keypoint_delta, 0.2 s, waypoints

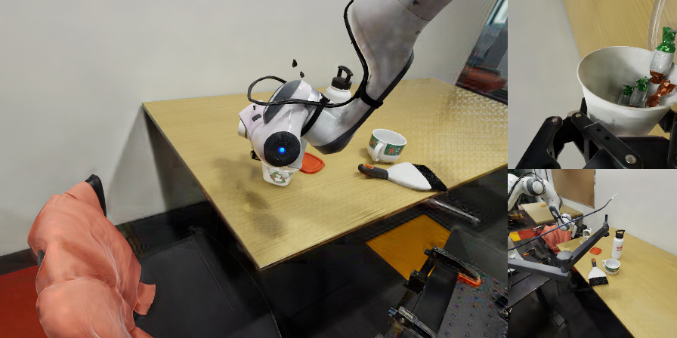R 71 406 817, -6 36 93, -13 92 -37, 76. Camera 541, 8 55 83, 99 -14 0

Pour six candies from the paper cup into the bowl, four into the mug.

R498501500500511499504501497
